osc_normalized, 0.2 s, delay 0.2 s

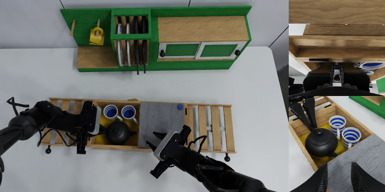R 243 -32 131, 54 64 -55, 76 -65 0, 28. L 291 133 59, -6 -59 -81, 100 -9 -1, 8. Camera 137 -3 799, 35 -1 -94, -5 -100 0

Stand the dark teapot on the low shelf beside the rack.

[0.000, 0.000, 0.000, 0.000, 0.000, 0.000, 0.44, -0.003, 0.003, 0.141, 0.000, 0.000, 0.000, 1.00]
